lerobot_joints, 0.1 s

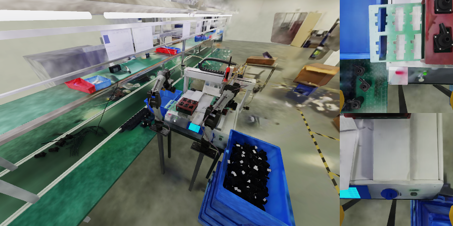R joints -13 78 98 -83 -6 -11, 281 -275 456, 47 2 -88, 1 -100 -1, 94. L joints 13 76 97 -84 6 10, 271 275 458, 47 0 -88, 2 -100 1, 94. Camera -639 -262 1052, 66 38 -64, 50 -87 0
{"right_j1.pos": -12.8, "right_j2.pos": 77.9, "right_j3.pos": 97.7, "right_j4.pos": -82.8, "right_j5.pos": -6.3, "right_j6.pos": -11.4, "right_grip.pos": 100, "left_j1.pos": 13.2, "left_j2.pos": 76.4, "left_j3.pos": 97.4, "left_j4.pos": -84.1, "left_j5.pos": 6.3, "left_j6.pos": 10.4, "left_grip.pos": 100}

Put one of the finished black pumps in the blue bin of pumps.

{"right_j1.pos": -10.6, "right_j2.pos": 77.6, "right_j3.pos": 97.3, "right_j4.pos": -82.3, "right_j5.pos": -5.2, "right_j6.pos": -9.3, "right_grip.pos": 66, "left_j1.pos": 14.8, "left_j2.pos": 75.6, "left_j3.pos": 96.5, "left_j4.pos": -84.0, "left_j5.pos": 7.1, "left_j6.pos": 11.9, "left_grip.pos": 100}
